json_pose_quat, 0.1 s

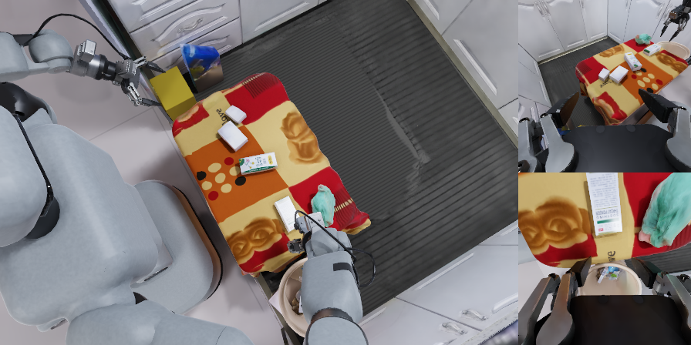R 398 -263 588, 0 7 -100, 98 -20 -2, 73. L 252 330 728, 65 -43 -62, -55 -83 0, 100. Camera 269 -211 1700, 10 18 -98, 87 -50 0
{"right": {"position": [0.398, -0.263, 0.588], "rotation": [0.028, -0.775, -0.631, -0.020], "gripper": 0.073}, "left": {"position": [0.252, 0.330, 0.728], "rotation": [0.126, 0.862, -0.259, 0.417], "gripper": 0.100}}

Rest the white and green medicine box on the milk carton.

{"right": {"position": [0.400, -0.227, 0.588], "rotation": [0.045, -0.756, -0.652, -0.035], "gripper": 0.074}}
